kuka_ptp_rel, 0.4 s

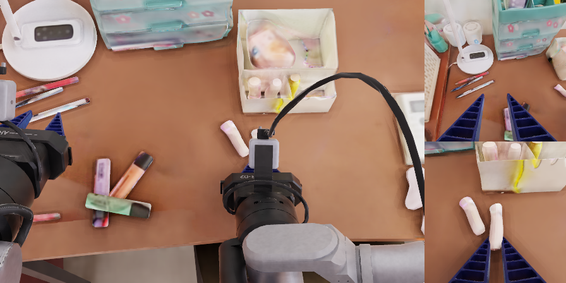R joints -43 -29 80 -97 13 78 11, 410 -93 11, 78 -8 -63, -10 -100 0, 17. L joints -8 16 2 -138 17 82 85, 438 207 224, 80 -15 -58, -19 -98 0, 37. Camera 141 16 873, 34 -4 -94, -11 -99 0

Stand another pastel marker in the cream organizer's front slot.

R: PTP_REL {A1 -1.66, A2 -3.90, A3 -4.74, A4 -11.57, A5 -4.96, A6 6.87, A7 -2.02}
R: GRIP(3.4)
L: GRIP(35.8)
